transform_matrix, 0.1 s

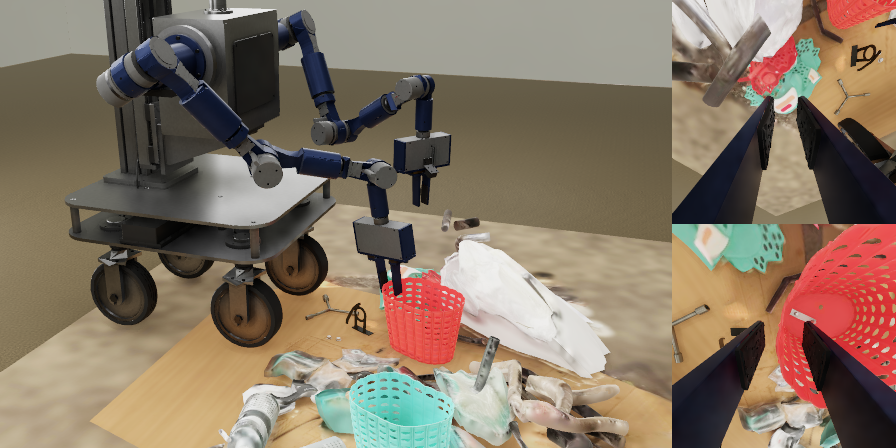R 431 13 134, 15 3 -99, 90 -42 13, 35. L 441 248 290, 0 0 -100, -62 -79 0, 20. Camera 898 -1678 939, -32 88 -34, 94 34 0
right matrix: 0.411 0.898 0.154 0.431 0.907 -0.421 0.033 0.013 0.094 0.126 -0.988 0.134; gripper: 0.035
left matrix: 0.788 -0.616 0.001 0.441 -0.616 -0.788 0.000 0.248 0.001 -0.001 -1.000 0.290; gripper: 0.020

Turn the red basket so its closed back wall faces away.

right matrix: 0.413 0.898 0.153 0.430 0.906 -0.422 0.032 0.014 0.093 0.125 -0.988 0.133; gripper: 0.000
left matrix: 0.787 -0.617 0.002 0.442 -0.617 -0.787 -0.001 0.247 0.002 0.000 -1.000 0.290
